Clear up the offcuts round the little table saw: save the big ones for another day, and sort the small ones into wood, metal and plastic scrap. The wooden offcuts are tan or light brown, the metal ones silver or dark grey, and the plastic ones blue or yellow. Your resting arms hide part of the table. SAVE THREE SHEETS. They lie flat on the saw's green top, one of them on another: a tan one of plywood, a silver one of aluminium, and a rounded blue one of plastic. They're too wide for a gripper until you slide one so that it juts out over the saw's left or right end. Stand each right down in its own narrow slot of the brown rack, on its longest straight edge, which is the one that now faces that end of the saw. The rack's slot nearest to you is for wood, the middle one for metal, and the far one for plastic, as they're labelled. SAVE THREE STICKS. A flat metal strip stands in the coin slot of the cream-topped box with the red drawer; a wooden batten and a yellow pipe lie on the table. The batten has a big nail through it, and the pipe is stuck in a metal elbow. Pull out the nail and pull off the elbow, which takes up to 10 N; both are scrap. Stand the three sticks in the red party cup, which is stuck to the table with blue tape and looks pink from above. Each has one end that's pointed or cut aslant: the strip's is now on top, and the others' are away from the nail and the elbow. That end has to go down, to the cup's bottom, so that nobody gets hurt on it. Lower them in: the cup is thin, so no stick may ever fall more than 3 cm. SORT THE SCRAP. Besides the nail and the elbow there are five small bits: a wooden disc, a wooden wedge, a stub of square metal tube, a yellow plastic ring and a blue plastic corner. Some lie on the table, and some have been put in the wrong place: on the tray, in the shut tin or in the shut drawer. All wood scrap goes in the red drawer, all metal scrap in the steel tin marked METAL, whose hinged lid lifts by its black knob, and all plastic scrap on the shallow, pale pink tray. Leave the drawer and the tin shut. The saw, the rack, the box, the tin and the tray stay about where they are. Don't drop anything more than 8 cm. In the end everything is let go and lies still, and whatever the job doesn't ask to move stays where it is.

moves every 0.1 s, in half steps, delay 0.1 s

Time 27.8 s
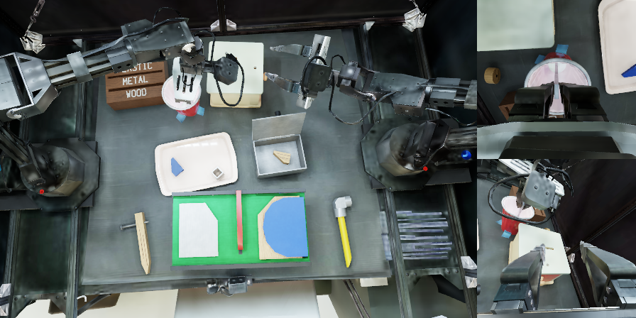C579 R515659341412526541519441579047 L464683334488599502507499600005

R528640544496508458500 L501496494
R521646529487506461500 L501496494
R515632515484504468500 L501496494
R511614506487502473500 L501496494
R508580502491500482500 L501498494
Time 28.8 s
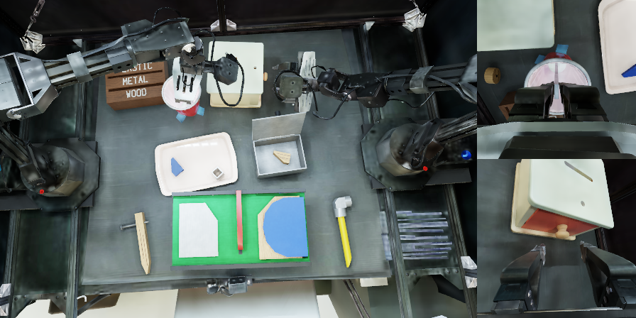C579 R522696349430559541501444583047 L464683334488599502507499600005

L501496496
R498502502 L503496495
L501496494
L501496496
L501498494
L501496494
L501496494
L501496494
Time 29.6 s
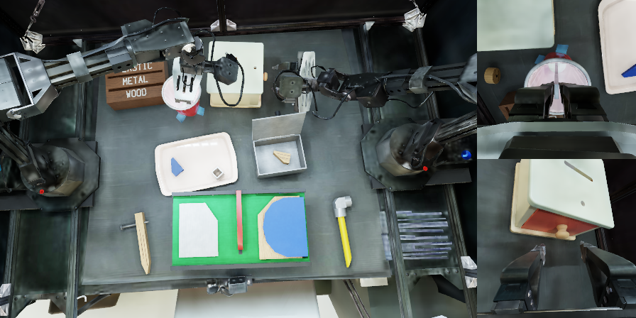C579 R522696349430559541502444583047 L464683334488599502507499600005

L501496494
R489508502498500500500 L501496494500502500519
R481516504 L501496494500502500518
R471522511 L501496494500502500513
R467524514 L503496495
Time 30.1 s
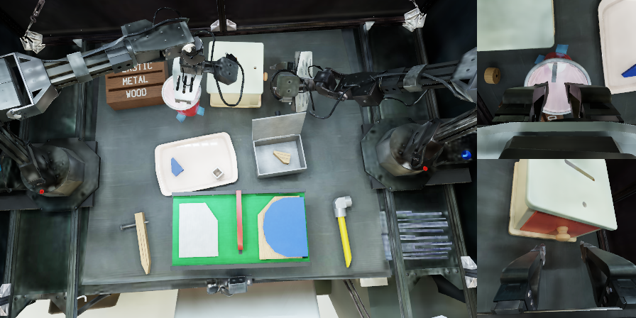C579 R519699351431559541502444583047 L464683334488599502507499600021

R469522510 L501496494
R474518507 L503496496
R484510501502496500460 L505466497500500498500
R491502496502496500460 L509434498501500494500
R497500495502496500466 L504412489503500495500
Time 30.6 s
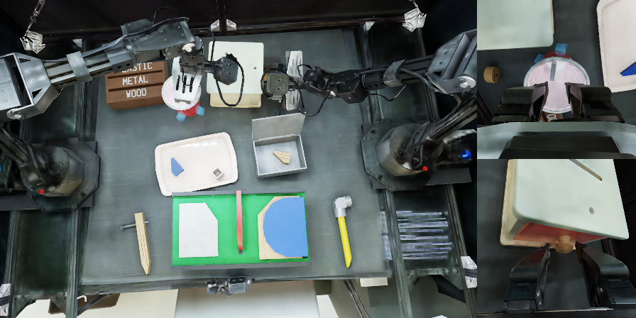C579 R515702353430559541502444583028 L464682334487599501507500600021

R497502493500498498478 L501400476504500493500
R497500493500496498478 L482416439504498491500
R497500493500498500478 L463438409505494487500
R497500493 L448460381504494482500
R499502494 L442474370504496480500
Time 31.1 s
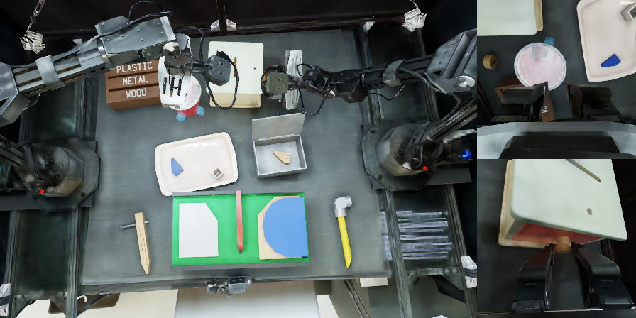C579 R515702354430558541502444583022 L460668323491600503504498600021

R522504492 L441480368503498474500
R547506491498498498490 L441484368502502472500
R563502490 L441484368498506467500
R573504492 L441486370495508464500
R575504491 L450488384492512468500
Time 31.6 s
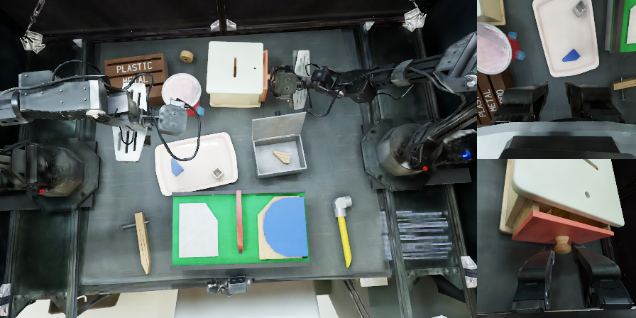C579 R522702353430558541502444583022 L446664291514599504503496600021

R576506489 L457490400491514472500
R576506489 L469496431494510480500
R576506489 L479500453495508487500
R564508488 L490502478497504493500
R551508488 L498502491
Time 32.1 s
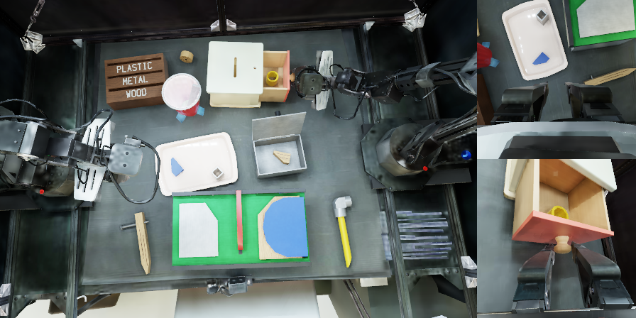C579 R536702353430558541502444583022 L439662276529596498510499599021

R533508488499498496514 L501502496
R520508490499500496511
R512508490499500496509 L502504498
R508506491
R506506491 L502504498
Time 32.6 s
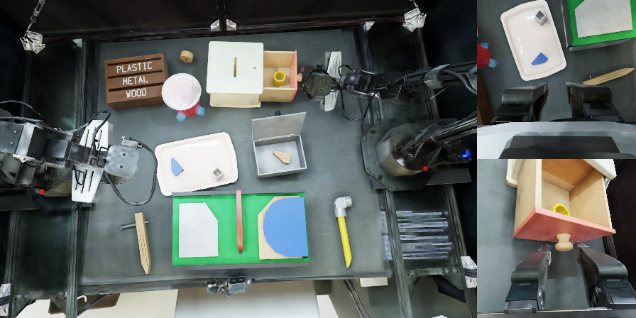C579 R540702353430559541502444583032 L439662276530595497511499599021

R506504491
R508506491
R506506491
R506506489
R506506489
R506504491
R506506491
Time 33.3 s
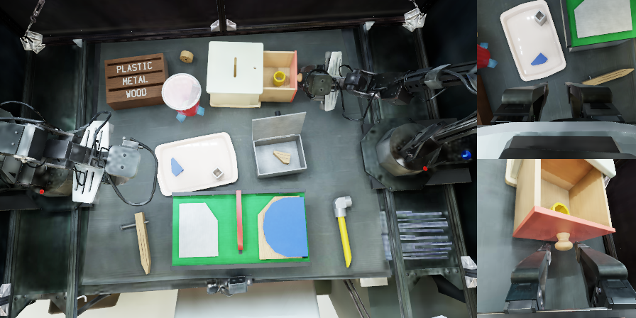C579 R541702353431559541502444583032 L439663276530595497511499599021

R506506489
R504504491
R506506489
R506504491
R504504491
R504504491
R506504491
R506506489
R522490480
R537474471
R527448479508498491500
R509430494517500485500
R484414501517502477514
R461402502513506474514
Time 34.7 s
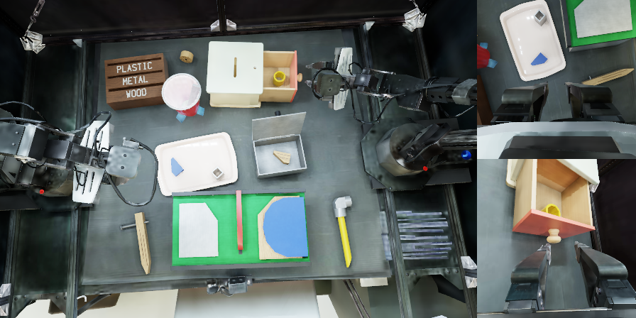C579 R544690351435561546499439579038 L439663276530595497511499599021

R454416507500512467507
R454436507485518462500
R454468497466520456500
R456494487457520451500
R460514488449518447500
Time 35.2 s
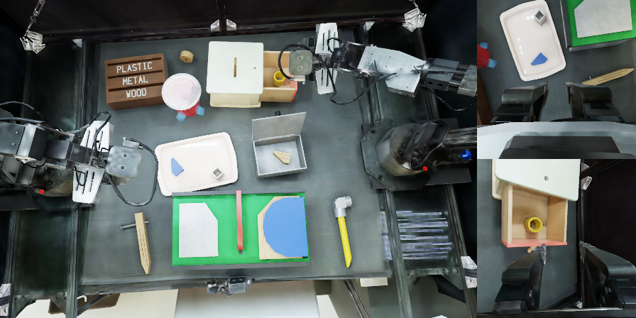C579 R534677353463582544493450586045 L439663276530595497511499599021

R462524494446518446500
R468528498448516453500
R472528496451512460500
R488528498468508475500
R501528496484502487500
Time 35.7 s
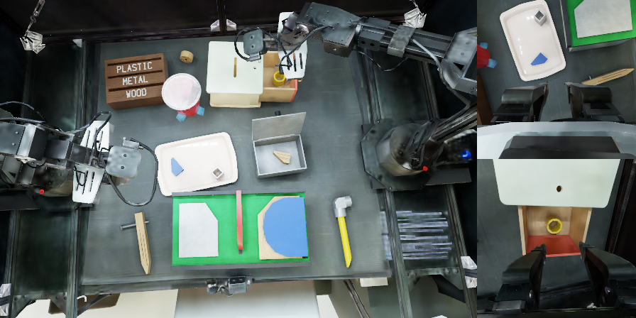C579 R527684353497599513494487599045 L439663276530595497511499599021

R501514494495498495500
R501502494
R501496496
R501496496
R499496494
R499496494
R501496496
R501496496
R501496494
R501496496
R501496494
R499496494
R499494494
R501496496
R501510496
R499522496
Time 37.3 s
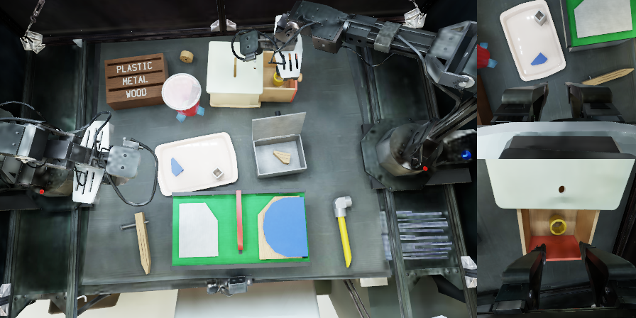C579 R527687353499599511494489599045 L439663276530595497511499599021

R503540496
R503548495
R505550497
R507550497
R507552495
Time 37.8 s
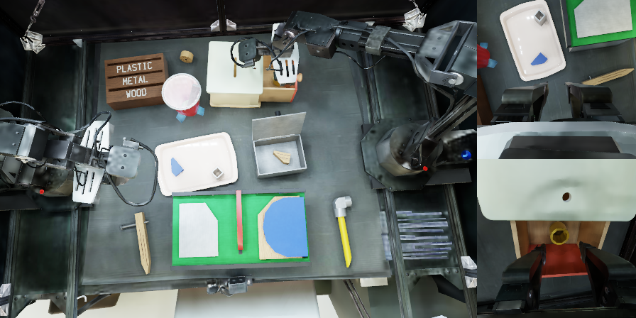C579 R527695353499599511494489599045 L439663276530595497511499599021

R506552499
R507544497
R509538498
R511524498498500500460
R509510498498500500460
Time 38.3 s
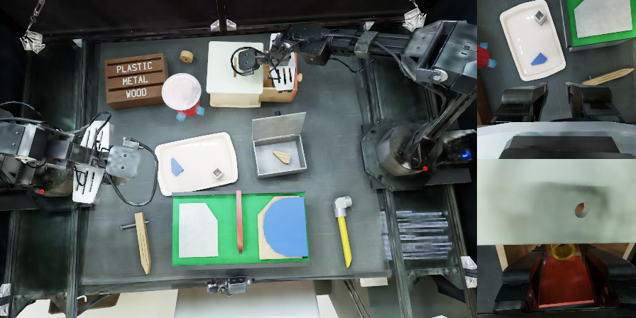C579 R526705353498599511493489599040 L439663276530595497511499599021

R509502496498500498466
R509502496498500498467
R509502498498500498467
R506472499500500500490
R500440500
R495408495502498502490
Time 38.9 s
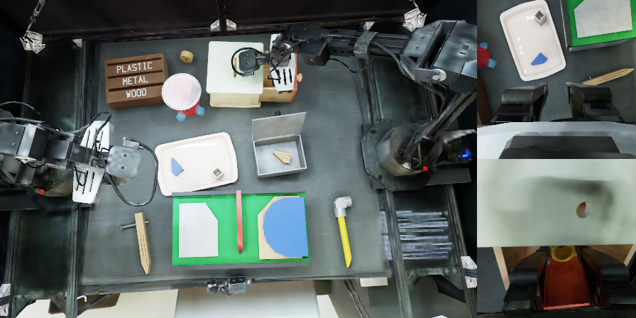C579 R527703353500599510494490599034 L439663276530595497511499599021

R493388493503496505490
R479378484506490511490
R464374474511486518490
R438376453514476529490
R421382437518468534490
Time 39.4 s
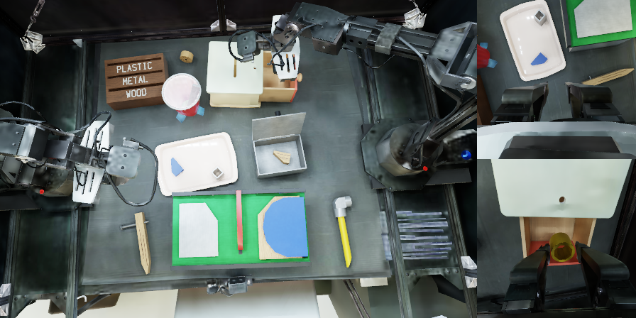C579 R522681351491598515491484598034 L439663276530595497511499599021

R403418415516460532490
R391450401513456527490
R390480386510454520490
R392498376507454518490
R403516372505456513490
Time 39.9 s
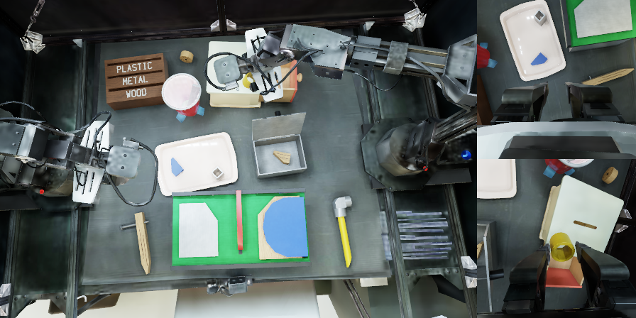C579 R500673330468593517466472590034 L439663276530595497511499599021

R411524372504458511490
R427548377504460503490
R437570385501464496490
R454586403502470492490
R466588416502476492490
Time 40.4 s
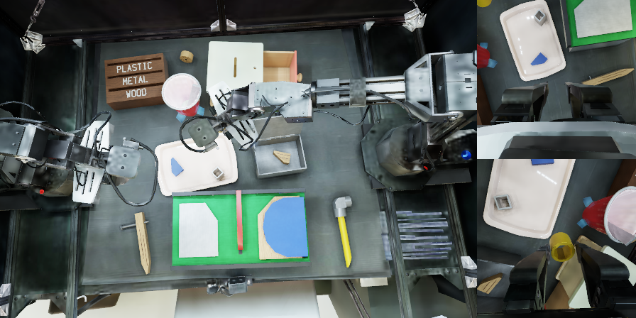C579 R485685308464593509446471579034 L439663276530595497511499599021

R482568447501484494490
R494546470501490496490
R500516490
R501504494
R503496495
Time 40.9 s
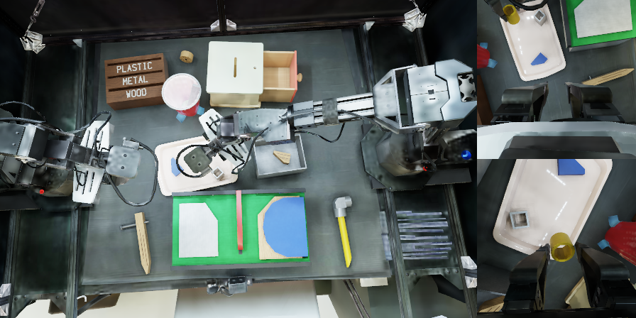C579 R482698300467594507439474575034 L439663276530595497511499599021

R503496495
R503494496
R503496496
R505494495
R503494495
R503494495
R503494496
R503494495
R503494495
R503494496
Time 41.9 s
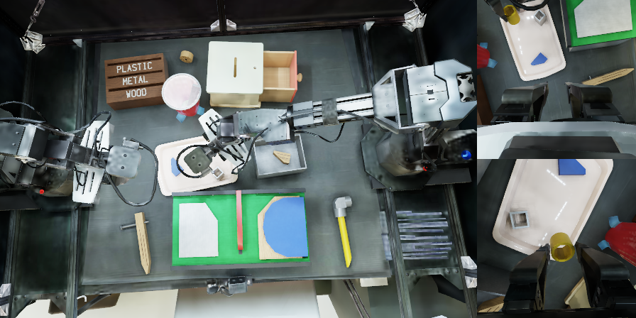C579 R482698300467594507438473574034 L439663276530596497511499599021

R503492496
R501494496
R501490496
R501492496
R499490496
R499490496
R499490494
R499490496
R501494496
R499490496
R495504495
R493516496
R491522496
R493528496
R494522499
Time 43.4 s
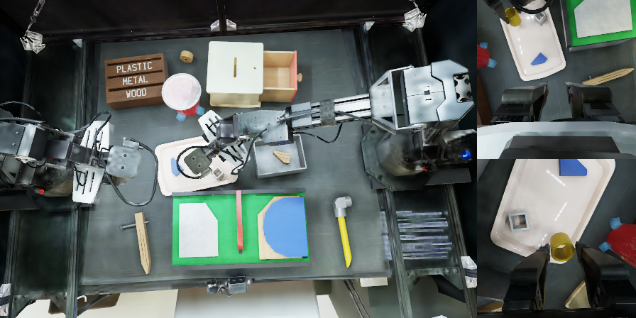C579 R481701300467594506438473574034 L439663276530596497511499599021

R494520499
R496520499
R496518499
R498520500
R498514500500502500514
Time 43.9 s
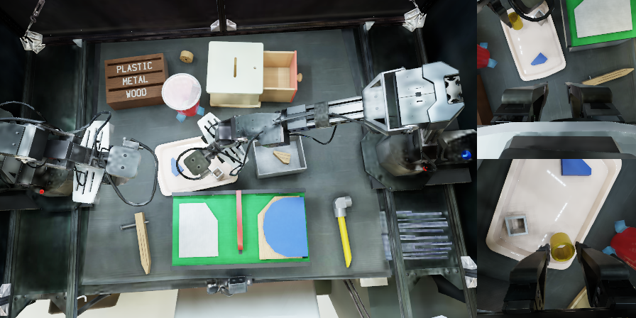C579 R480704300467594506438473574034 L439663276530596497511499599021

R502510500500502500509
R502508500500502498506
R500506498
R500506498
hold
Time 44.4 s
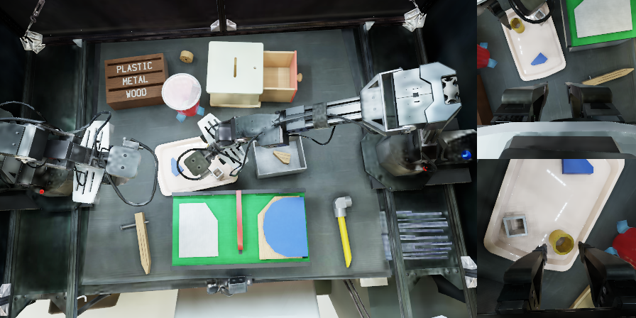C579 R480705300467594507438473574042 L439663276530596497511499599021

R499504496
R500504498
hold
hold
hold
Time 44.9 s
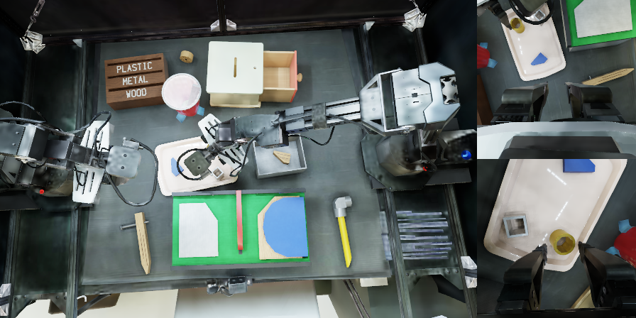C579 R480706300467594507438473574042 L439663276530596497511499599021

hold
hold
hold
R496498499
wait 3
R502468502500498502500
R505436505
R549412500507476495524
R590402500513456488524
R623406498514442482513
R635412497512436480500
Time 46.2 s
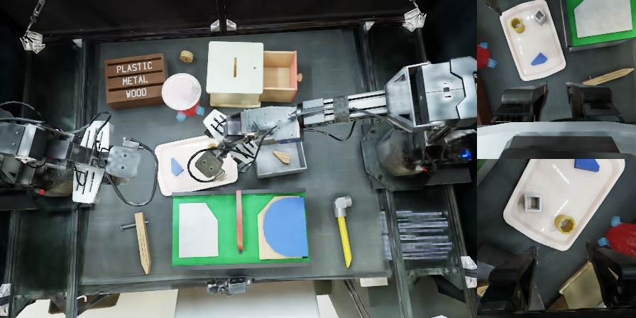C579 R493691299473596506421474556065 L439663276530596497511499599021

R640416495510434482500
R637422497510436482500
R623478498506444473500
R608530499502452462500
R586584501497464453500
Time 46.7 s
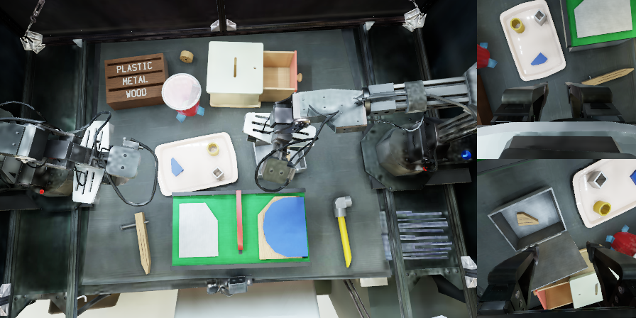C579 R517679298485599502402485513065 L439663276530596497511499599021

R567608501496474450500
R544594503497486465500
R530564504498494479500
R520536502498498489500
R514522503499500494500
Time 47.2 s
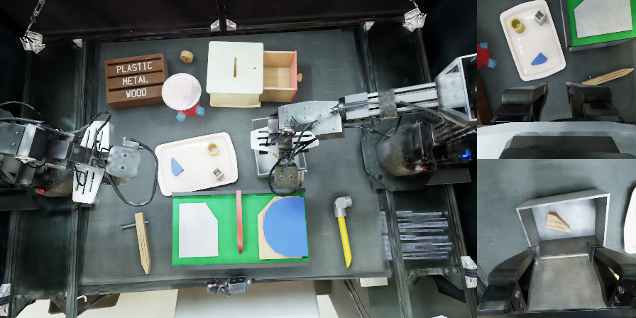C579 R526694297509600501400509498065 L439663276530596497511499599021

R513514505
R513512505
R514512503
R511510504
R512510502
R514510503
R511512504
R511510504
R512510502
R512510502
R512510502
R518528504499500494500 L508498530502494500525
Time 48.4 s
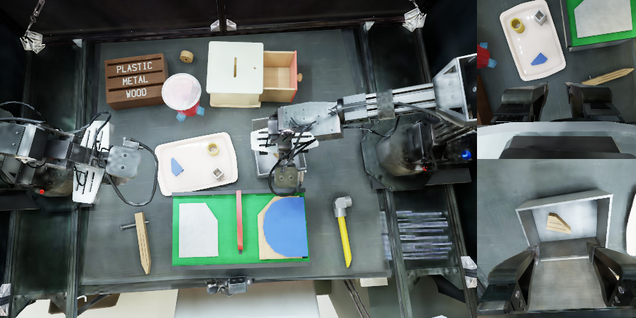C579 R526695297509600501400509498065 L439663276530596497511499599021

R522546502499502494500 L516496560504488503525
R522560504499504494500 L527500609509482508513
R522564504499506494500 L529504640510480512500
R520566504499506494500 L530508657509482514500
R519566506499506494500 L527508660507484516500
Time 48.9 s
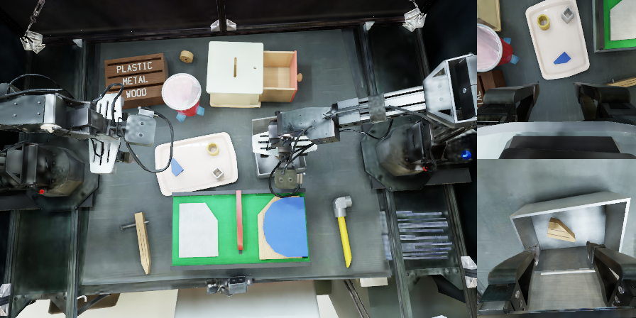C579 R528703297510600501400510500065 L443664294524597504503495600046

R519558506499506494500 L528508657505490513500
R519550506499506494500 L525508658506492511500
R517532506499504496460 L526508656504498511500
R517520506499502496460 L526504656505504507500
R518514504499502496460 L526504656505508505500
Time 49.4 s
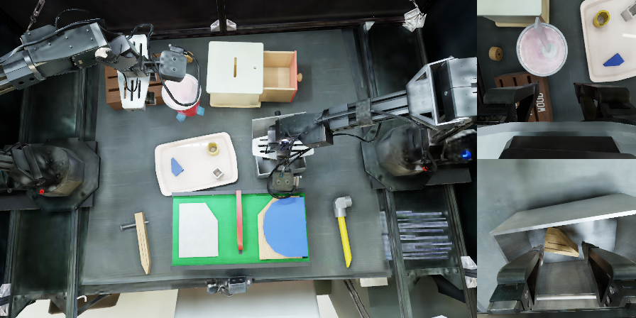C579 R528712297510600500401510502048 L450668332512599509501491600046

R517512506499502494460 L526502654505510503500
R515510505499502496460 L525520642503512505500
R515510505499502494460 L523536631501512506500
R518512504499502494490 L518566614496512509500
R517512506 L514588601491512513500
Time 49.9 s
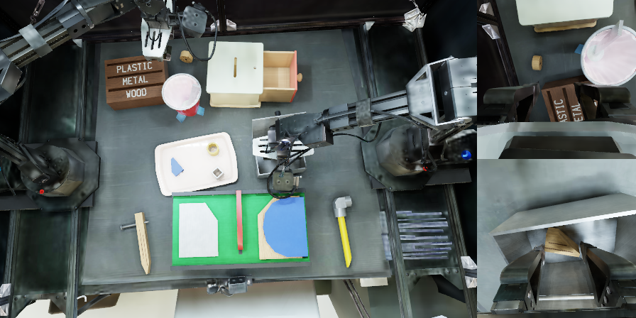C579 R528712297510600500400510502048 L455675359508599508511491599046

R509482504499502496490 L512592584492510511500
R501452504498502500490 L510590571492508509500
R495416507499502504490 L505564544495506505500
R491396506498502508490 L498538520
R495378507498504518490 L498508510
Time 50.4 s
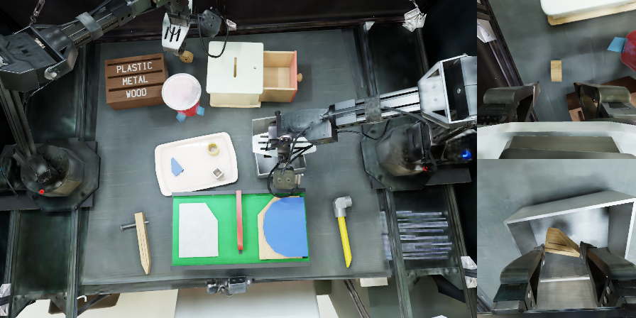C579 R528703298509600500400509502048 L457696373499600500519500598046

R498368508499506526490 L497496505
R497360516501510537490 L493490503
R498360522500516541490 L493488503
R499384545499534535490 L493490503
R500406561496548528490 L493490503
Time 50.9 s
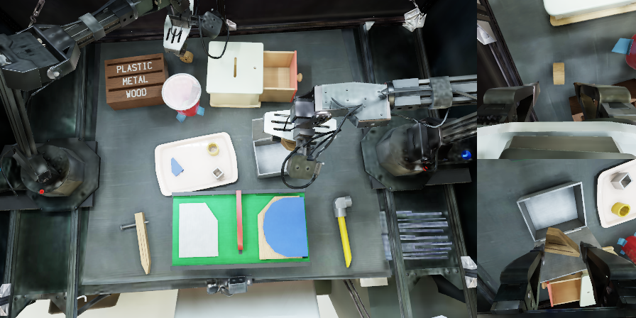C579 R526671301482598501402482513048 L458698374500600501519499598046

R502438582493564515490 L493488503
R501458596490574508490 L493488503
R502468602489578506490 L495488503
R501470604487580504490 L494488501
R499472604487580504490 L493490503
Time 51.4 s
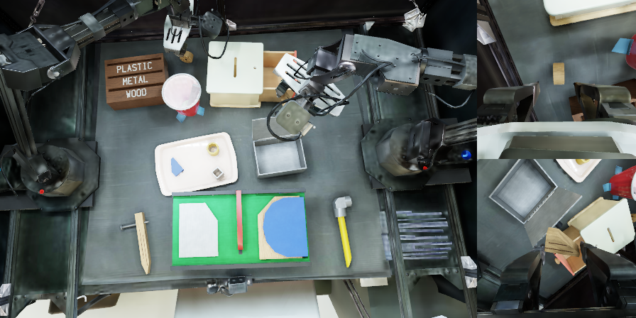C579 R526660318475597507423476559048 L458698374500600501519499598046

R499474606487580505490 L493486503
R501474608486580507490 L493488503
R502472611486580507490 L493488503
R502494600485572501490 L495488505
R501514588486562497490 L495488503
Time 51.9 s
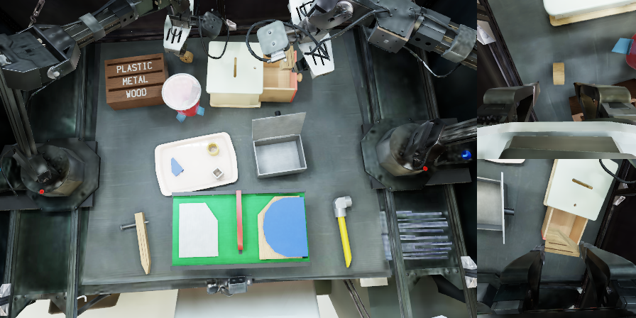C579 R527653343477596513480482596048 L458698374499600501519499598046

R504566560483544484490 L493486503
R510606541479530473490 L495486503
R510626522478516469490 L493486503
R511632515478510469490 L493486503
R511598506484506478490 L493486505
